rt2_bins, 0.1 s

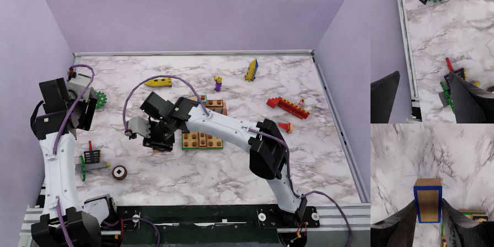R 226 132 106, -2 47 -88, 100 4 0, 31. L 279 396 222, 69 17 -71, -11 -93 -34, 65. Camera -166 52 944, 50 -1 -87, -1 -100 0

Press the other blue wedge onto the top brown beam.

0 131 116 137 126 129 129 255 128 128 128 128 128 128 61
